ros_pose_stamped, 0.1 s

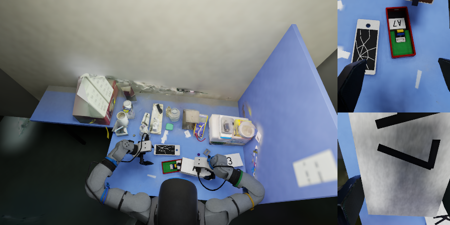R 199 -154 103, -7 16 -98, 99 -11 -9, 74. L 239 132 173, 2 -72 -69, -99 -11 9, 81. Camera 6 42 1026, 50 2 -87, 8 -100 2
right_pose: {position: {x: 0.1985, y: -0.1544, z: 0.1032}, orientation: {x: -0.744, y: -0.662, z: -0.028, w: 0.085}}
right_gripper: {position: 0.0741}
left_pose: {position: {x: 0.2387, y: 0.1322, z: 0.1733}, orientation: {x: 0.697, y: -0.602, z: 0.263, w: 0.289}}
left_gripper: {position: 0.0811}

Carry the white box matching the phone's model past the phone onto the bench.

right_pose: {position: {x: 0.2052, y: -0.1385, z: 0.1092}, orientation: {x: -0.741, y: -0.665, z: -0.036, w: 0.087}}
right_gripper: {position: 0.0683}
left_pose: {position: {x: 0.2440, y: 0.1252, z: 0.1806}, orientation: {x: 0.682, y: -0.619, z: 0.258, w: 0.290}}
left_gripper: {position: 0.0813}
